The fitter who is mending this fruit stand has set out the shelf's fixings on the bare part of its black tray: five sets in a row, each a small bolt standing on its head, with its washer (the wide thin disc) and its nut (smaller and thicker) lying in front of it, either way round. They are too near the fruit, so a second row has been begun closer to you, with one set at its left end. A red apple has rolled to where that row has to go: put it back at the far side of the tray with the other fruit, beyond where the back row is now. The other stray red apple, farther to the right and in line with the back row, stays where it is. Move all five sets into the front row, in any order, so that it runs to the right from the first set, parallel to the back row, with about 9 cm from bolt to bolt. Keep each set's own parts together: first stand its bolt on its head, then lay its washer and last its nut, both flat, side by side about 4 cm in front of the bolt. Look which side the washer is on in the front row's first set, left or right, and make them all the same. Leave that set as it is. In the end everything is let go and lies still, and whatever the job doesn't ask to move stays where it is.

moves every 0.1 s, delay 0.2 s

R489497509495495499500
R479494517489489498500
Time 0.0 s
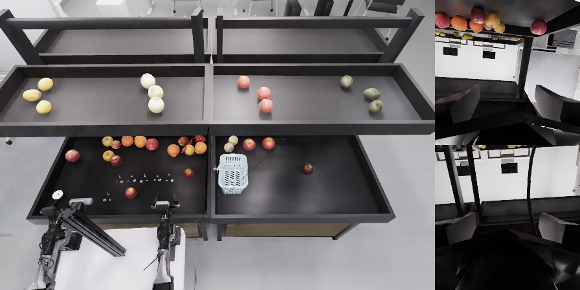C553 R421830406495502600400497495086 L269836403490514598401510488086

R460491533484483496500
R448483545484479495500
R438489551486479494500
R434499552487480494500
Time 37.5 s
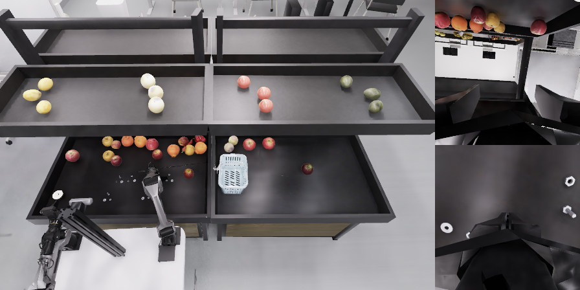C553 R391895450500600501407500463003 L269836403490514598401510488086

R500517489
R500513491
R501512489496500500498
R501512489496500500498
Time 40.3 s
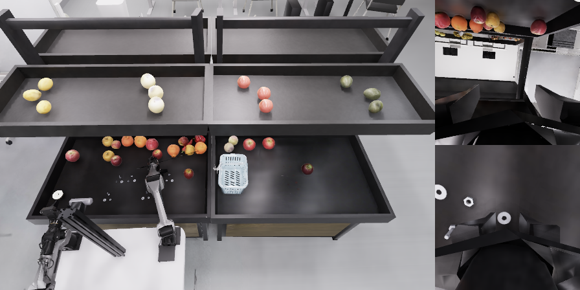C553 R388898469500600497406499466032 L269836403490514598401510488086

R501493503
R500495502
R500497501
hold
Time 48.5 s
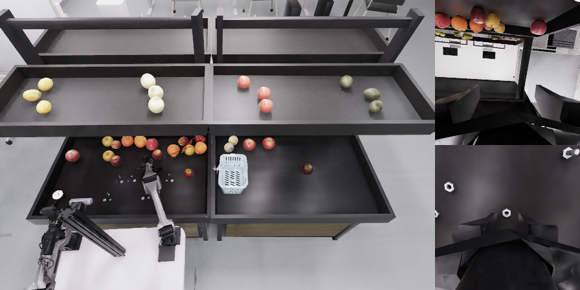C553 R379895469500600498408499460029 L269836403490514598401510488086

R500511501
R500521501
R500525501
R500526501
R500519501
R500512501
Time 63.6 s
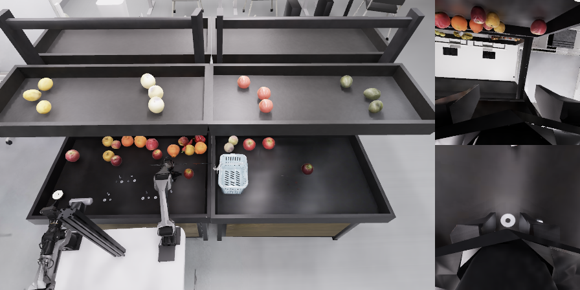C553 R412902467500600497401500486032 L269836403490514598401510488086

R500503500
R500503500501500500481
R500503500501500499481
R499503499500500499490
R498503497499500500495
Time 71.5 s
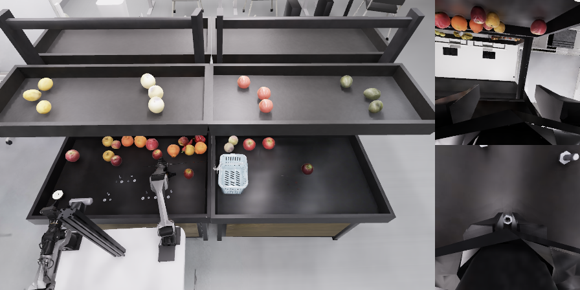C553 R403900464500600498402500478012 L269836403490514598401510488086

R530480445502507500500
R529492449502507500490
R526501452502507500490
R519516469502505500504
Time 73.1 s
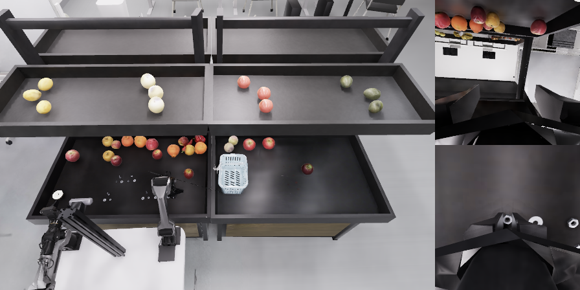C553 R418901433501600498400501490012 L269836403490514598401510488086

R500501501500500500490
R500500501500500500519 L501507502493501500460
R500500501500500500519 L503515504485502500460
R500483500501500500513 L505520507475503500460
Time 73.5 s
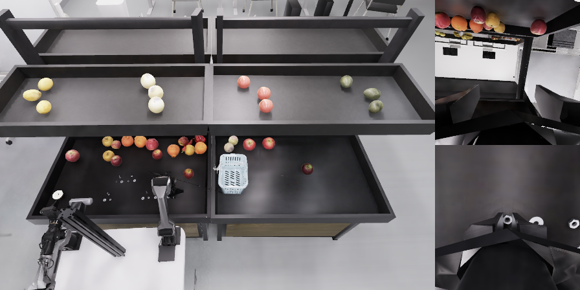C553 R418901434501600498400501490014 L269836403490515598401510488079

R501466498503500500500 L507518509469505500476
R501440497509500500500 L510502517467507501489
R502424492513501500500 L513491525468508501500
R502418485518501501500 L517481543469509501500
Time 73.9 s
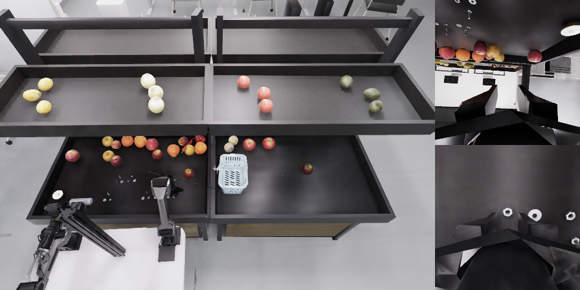C553 R418896435500600502400501491029 L270847404493545589401506489030

R503418480522501501500 L521476556469510502500
R504421473527501501500 L525476568474510502500
R504425468531502501500 L527478572478509502500
R504434465535502501500 L530485572482509502500
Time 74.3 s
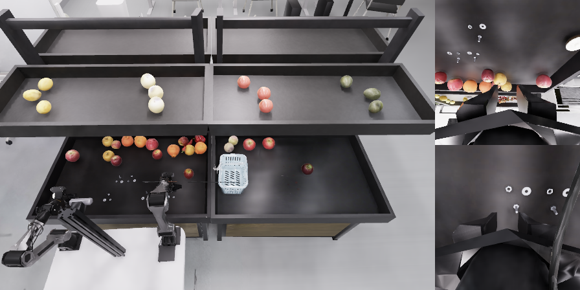C553 R419869430499597524400501491029 L275844417500575566400502497029

R504443465538502501500 L532489571484508502500
R504454468540502501500 L535495568487508501500
R504461473541502501500 L537499565488508501500
R503469480539502501500 L540506559489509501500
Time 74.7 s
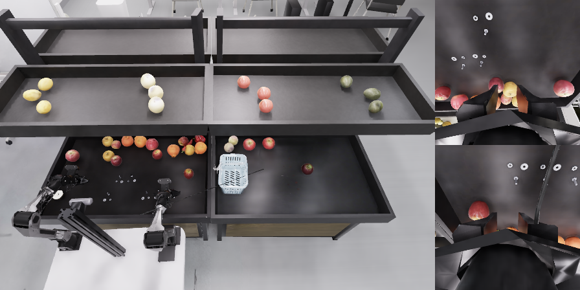C553 R420849416498581559400502493029 L283844443503589546400500507029

R503474486537502501500 L541511555489509501500
R502479493531502501500 L542519546489509501500
R501480497526501501500 L542523539488508501500
R501482503518501501500 L539526527488508502500
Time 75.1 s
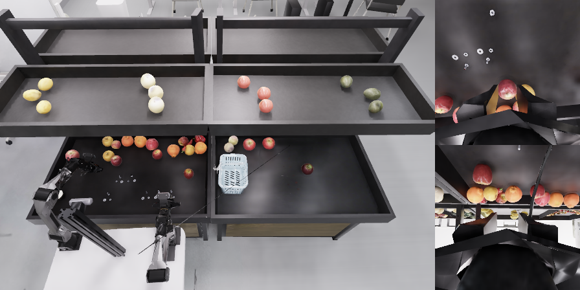C553 R422843406498551586400503496029 L294856466505595532401500516029

R500483506512501501500 L536525519489507502500
R500485508508500501500 L530518509490506501500
R499485508506500501500 L525510504492505501500
R499485509506500501500 L519496499494504500500
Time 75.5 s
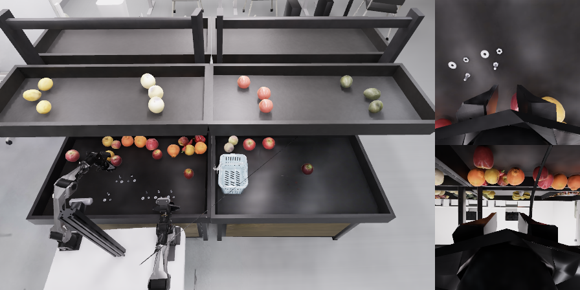C553 R422842404499539592400503497029 L305878477504599516403500525029

R499485509506500501500 L515486498496503500500
R499487508505500501500 L511472497
R499489506504500501500 L509463497
R500491504503500500500 L507458497
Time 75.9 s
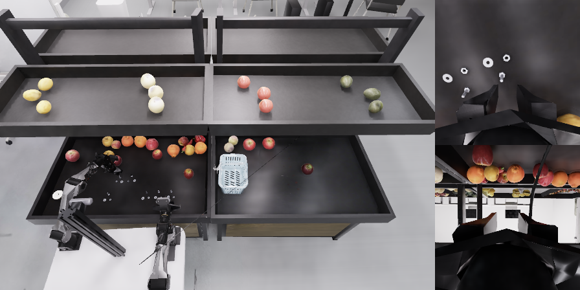C553 R422841405498537593400503497029 L310891478503600508404500528029

R500493502 L507457498
R500496501 L506457498
L506458497
L505462496
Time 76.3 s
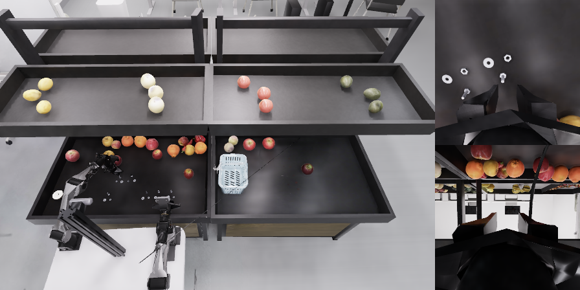C553 R422839406498534594400503497029 L310891478503600508404500529029

L503471497
L501483497
L499494497
L499500497
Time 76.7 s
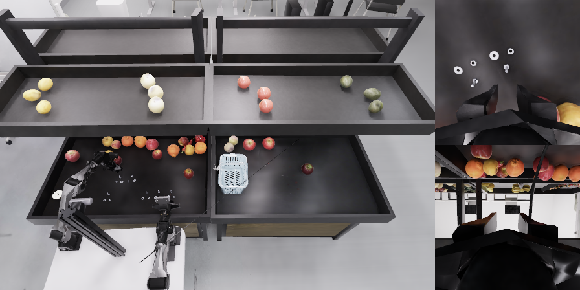C553 R422839406498534594400503497029 L312882478504599509404501529029

hold
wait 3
L500517500498500500500
L501532501497500501500
L500543502496500501500
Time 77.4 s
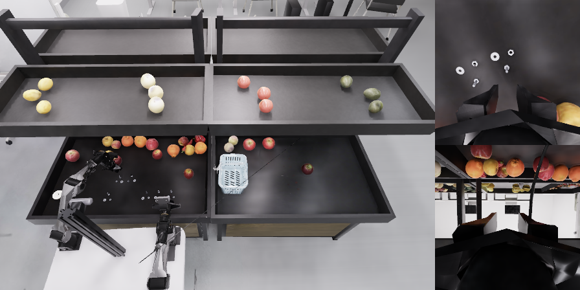C553 R422839406498534594400503497029 L312881478504600508404501529029

L500548503497500501500
L501541504498500501500
L501534505
L501525505500500500500
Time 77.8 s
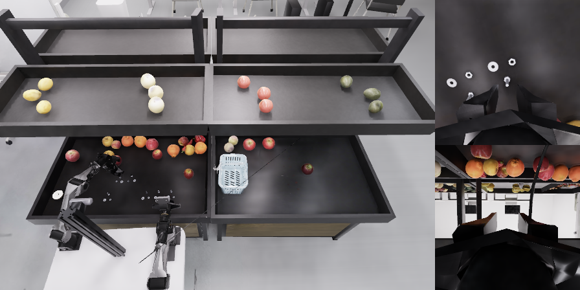C553 R422839406498534594400503497029 L312894476502600502404502529029

L501520505500500500500
L500512505
L500506504
L500503503
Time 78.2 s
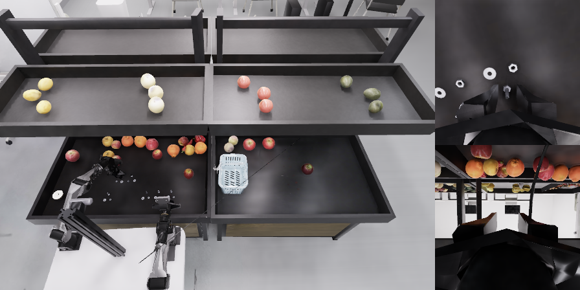C553 R422839406498534594400503497029 L312902477502600501404502529029

L500502503
L500502503
L500502503
L500502502
hold
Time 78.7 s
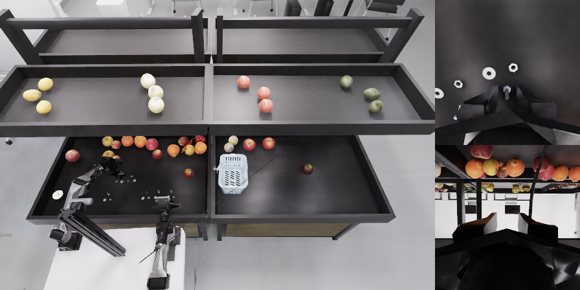C553 R422839406498534594400503497029 L312903477502600501404502529029

hold
hold
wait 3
L499500500500500500471
L499500500500500500471
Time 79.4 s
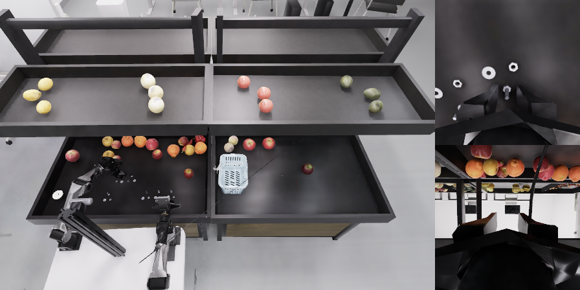C553 R422839406498534594400503497029 L312904477502600501404502529029

L499500500500500500486
hold
hold
hold
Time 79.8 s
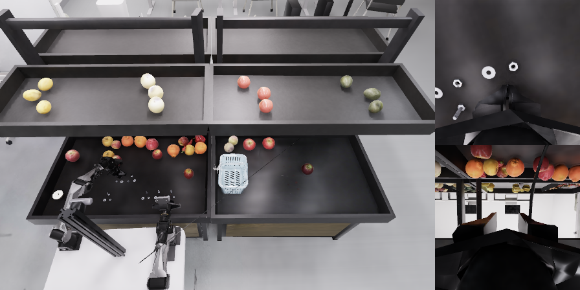C553 R422839406498534594400503497029 L312904477502600502404502529003

L501488493500501500498
L503477486499502500498
L510479463499505500498
L518485443500509500498
L523496432500512500498
L525503432501513499498
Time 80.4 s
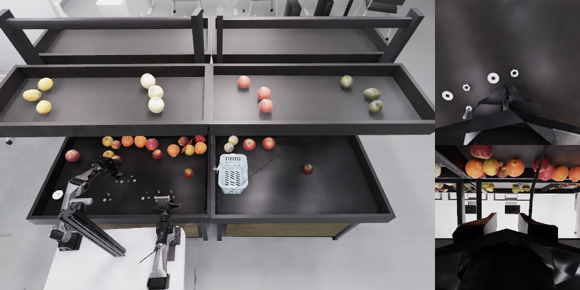C553 R422839406498534594400503497029 L312898470502600500405502531003

L520508443501511499498
L515512452500509500498
L510517469500506500498
L505521481499504500498
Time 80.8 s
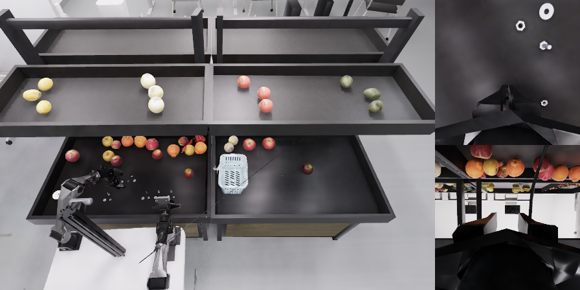C553 R422839406498534594400503497029 L320897450503600501410502543003

L502517490
L500512493
L499511492498501502498
L499511491497501502498
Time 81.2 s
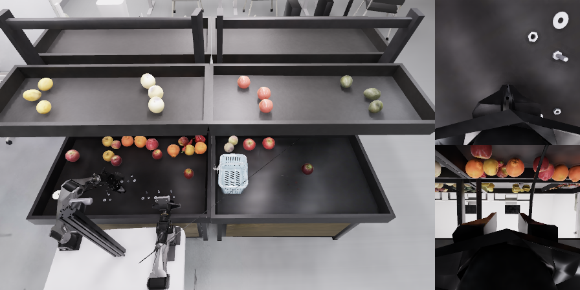C553 R422839406498534594400503497029 L322900446504600503411502546003

L499511491497501502498
L499510492497501502498
L499508493
L499505495
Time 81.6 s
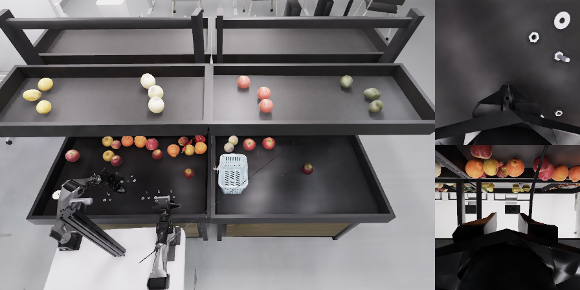C553 R422839406498534594400503497029 L322901445504600502411502546003

L499502498
hold
hold
hold
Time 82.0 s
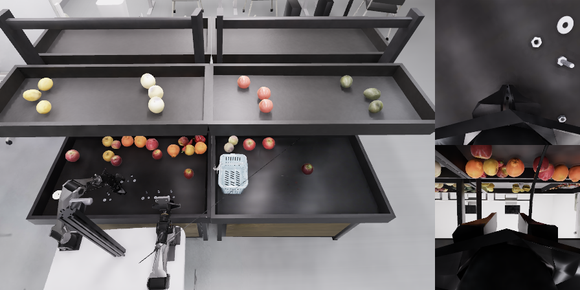C553 R422839406498534594400503497029 L322903444503600501412502547003

hold
L500500500500500500531
L500499500500500500531
L500487501500500500520
L500474502
L496467522500496500500
L493465542500493500500
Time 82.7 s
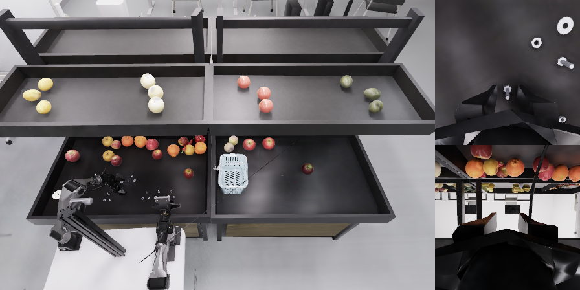C553 R422839406498534594400503497029 L322902443503600500412502547032

L490477554500491500500
L484492556499491501500
L485504546498493502500
L487508538498494501500
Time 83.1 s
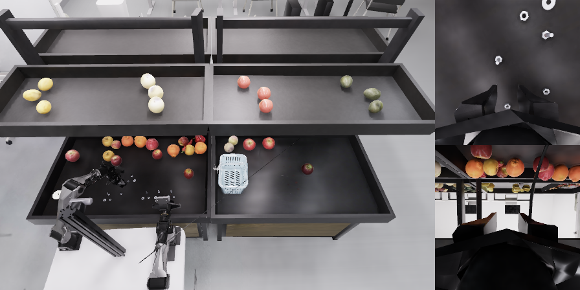C553 R422839406498534594400503497029 L322893457504600501409503541032

L491508524499496501500
L494508514
L496502508
L497496506
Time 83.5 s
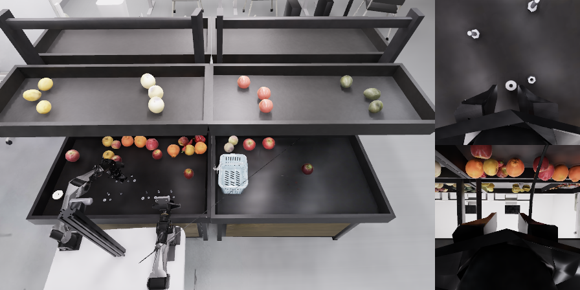C553 R422839406498534594400503497029 L318899467502600498406503535032

L497492506
L497490506
L497490506
L497490506
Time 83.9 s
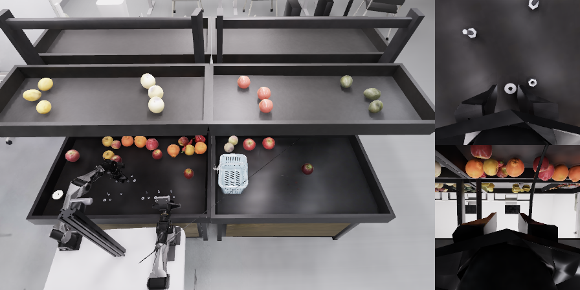C553 R422839406498534594400503497029 L318901468502600497406503535032

L498491505
L499492504
L499494503
L499496502
hold
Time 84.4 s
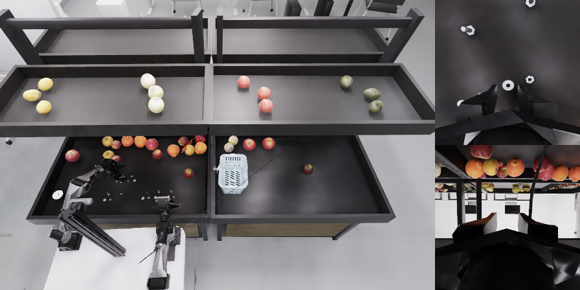C553 R422839406498534594400503497029 L317900469502600498406502535032

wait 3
L501509500
L501519501
L501522501
L501524500
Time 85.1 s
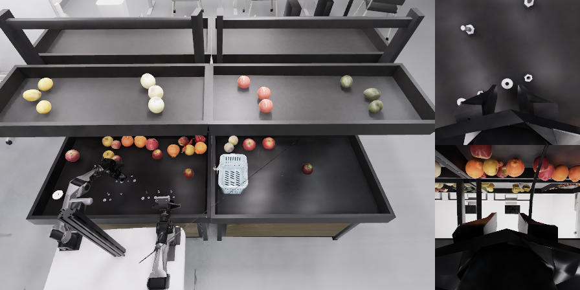C553 R422839406498534594400503497029 L317899469502600499406502534032

L501518501
L501512500
L501508500
L501506500
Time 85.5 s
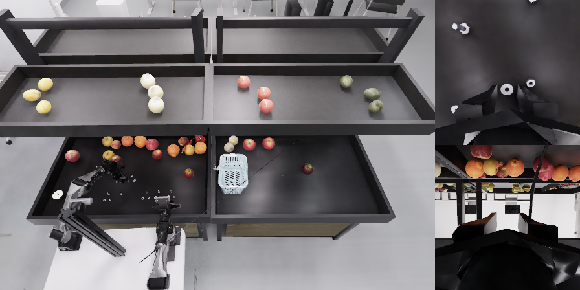C553 R422839406498534594400503497029 L317904469502600498406502534032

L501506500
L501506500
L501506499
L500504499
L500503499
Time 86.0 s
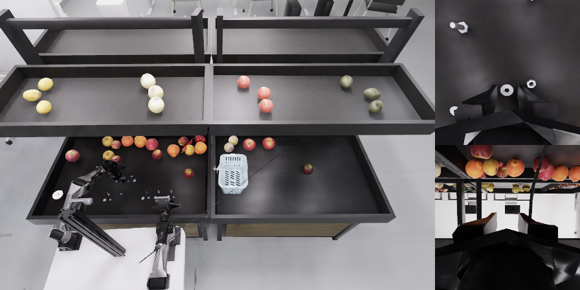C553 R422839406498534594400503497029 L317905469502600498406502534032

L500503499
L500503499
L500503500
L500503499
L500503499
L500502499
L500502499500500500481
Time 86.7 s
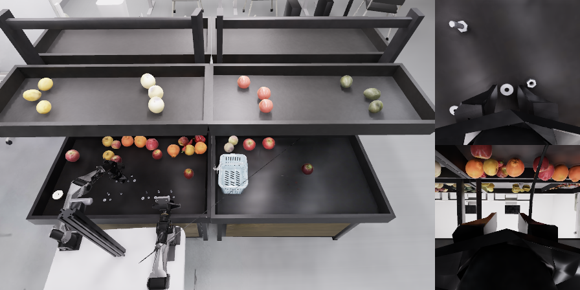C553 R422839406498534594400503497029 L317905469502600499406502534032

L500502499500500500481
L501502498499500500491
L500502497499500500495
L500502497499500500495
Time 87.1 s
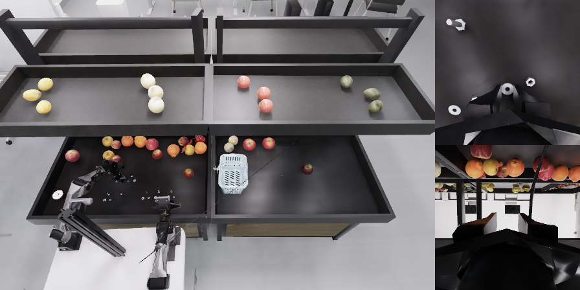C553 R422839406498534594400503497029 L317905470502600500406502535019

L500502497499500500495
L500488489499501500505
L500475480
L500470454498504500500
L503466438500507499500
L505472429502509499500
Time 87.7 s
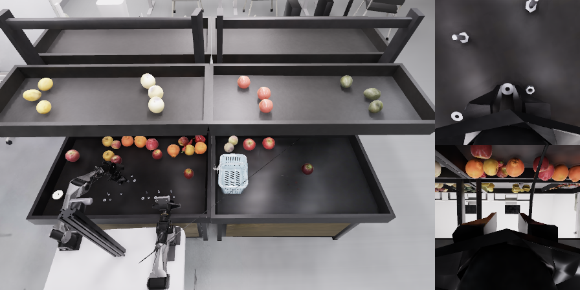C553 R422839406498534594400503497029 L315903464501600498406502535019

L506481426501510499500
L505502443501508499500
L504521459500506499500
L503527480500503499500
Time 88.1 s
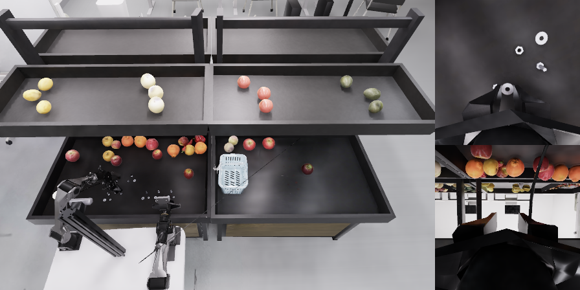C553 R422839406498534594400503497029 L316895441500600498410501544019

L503526492
L502518497
L502510497
L501505496
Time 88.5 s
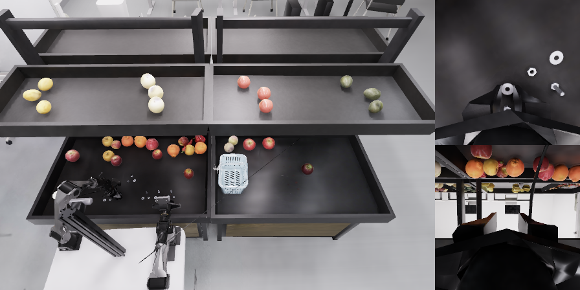C553 R422839406498534594400503497029 L317902434502600500412501547019

L501503496
L501503496
L501503496
L501503496
L501501498
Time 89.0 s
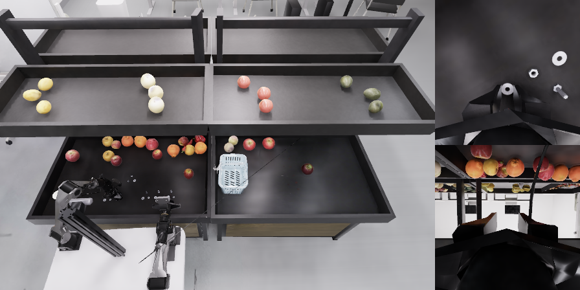C553 R422839406498534594400503497029 L317904434502600500412502547019

hold
hold
hold
L500500500500500500514
L500499500500500500510
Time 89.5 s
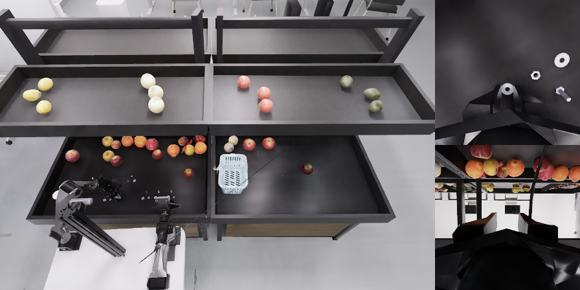C553 R422839406498534594400503497029 L317904433502600499412502547019

L499484504500499500505
L498468507
L492465533501493500500
L485468557501488499500
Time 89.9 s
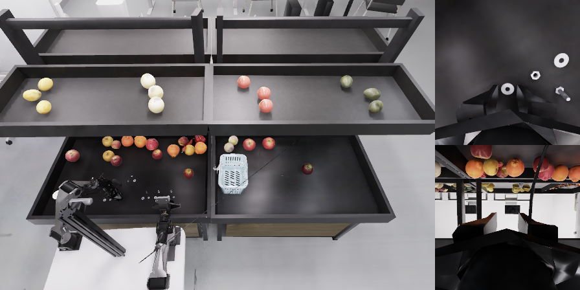C553 R422839406498534594400503497029 L317903433501600498412502547030

L478479572501486500500
L473490572500485501500
L476498561500488501500
L479501553500490501500
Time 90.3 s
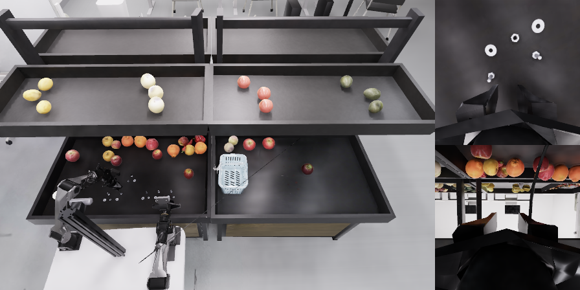C553 R422839406498534594400503497029 L314894452503600499407503538030

L485506535501494501500
L489509522501496501500
L492504511501497501500
L494497508
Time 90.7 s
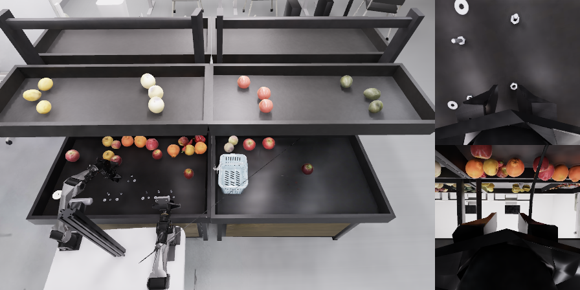C553 R422839406498534594400503497029 L309898467503600498404503529030

L494491507503498501500
L494489507503498501500
L494489507503498501500
L494489507503499501500
